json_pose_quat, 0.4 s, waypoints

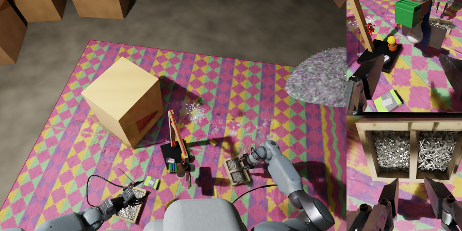R 413 -345 107, -1 29 -96, -96 -26 -7, 34. L 270 199 312, 52 -74 -42, -82 -57 0, 68. Camera 42 43 1476, 48 0 -88, -3 -100 -2
{"right": {"position": [0.413, -0.345, 0.107], "rotation": [0.115, -0.788, 0.598, 0.093], "gripper": 0.034}, "left": {"position": [0.270, 0.199, 0.312], "rotation": [0.249, 0.749, -0.390, 0.475], "gripper": 0.068}}

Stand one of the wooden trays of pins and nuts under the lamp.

{"right": {"position": [0.416, -0.358, 0.093], "rotation": [0.082, -0.777, 0.616, 0.100], "gripper": 0.036}, "left": {"position": [0.271, 0.200, 0.313], "rotation": [0.248, 0.749, -0.389, 0.476]}}
